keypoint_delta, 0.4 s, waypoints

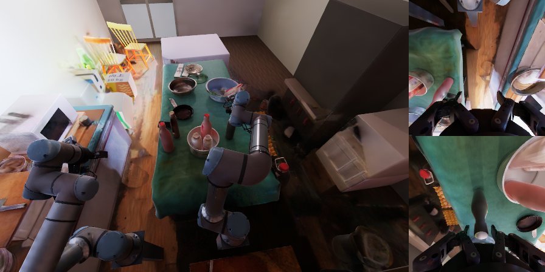R 221 828 874, 3 87 50, -100 0 6, 59. L -546 711 427, -6 89 45, -99 1 -17, 88. Camera 1110, 0 78 62, 100 0 0

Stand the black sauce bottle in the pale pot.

R500506502495500499504500499 L500500500496500499504500501
